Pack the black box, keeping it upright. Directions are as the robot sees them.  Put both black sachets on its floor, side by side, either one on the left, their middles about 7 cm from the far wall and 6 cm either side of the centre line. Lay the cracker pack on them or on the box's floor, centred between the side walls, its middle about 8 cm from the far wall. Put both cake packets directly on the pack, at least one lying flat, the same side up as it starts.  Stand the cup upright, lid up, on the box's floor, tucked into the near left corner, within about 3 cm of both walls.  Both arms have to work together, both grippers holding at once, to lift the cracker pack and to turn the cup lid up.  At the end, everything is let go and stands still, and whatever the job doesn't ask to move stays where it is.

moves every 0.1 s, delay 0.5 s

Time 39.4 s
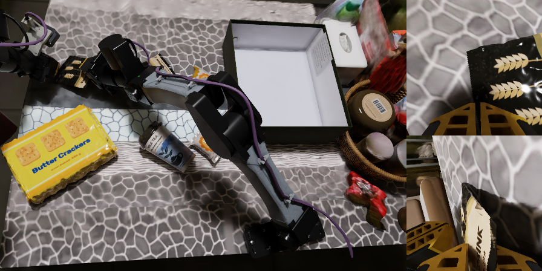C567 R442673363423551539547586480009 L421676369533582546590487458000

R507441497500498504500 L484435469510504501500
R503430501502498506500 L490444478510504501500
R497424505504497509500 L497455486509504501500
R493427508506497512500 L502465490507505501500
R488430511508497514500 L502467495508504501500
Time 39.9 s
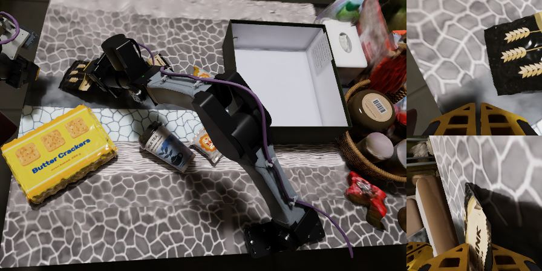C567 R446671360425555538550583478009 L415666358534582546590486458000

R485422514510497516500 L501467502510504502500
R484423515511498517500 L501466503510503502500
R483422515511498517500 L500465504510503502500
R484424515512498517500 L500465504510503502500
R484427516511498517500 L500465504510503502500
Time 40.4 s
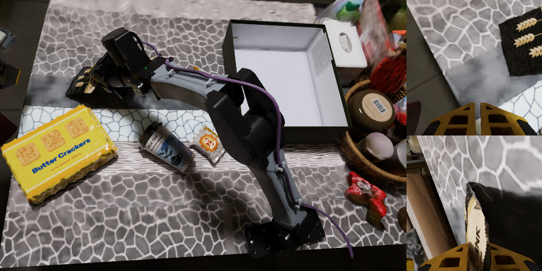C567 R451667355431564532558576471009 L411658351534582546590486458000

R484428516511498517500 L500465504510503502500
R484428516511498517500 L500465504510503502500
R483428516512498518500 L500466504510503502500
R483427516512498518500 L500470503509502501500
R483427516512498518500 L499480503506501501500
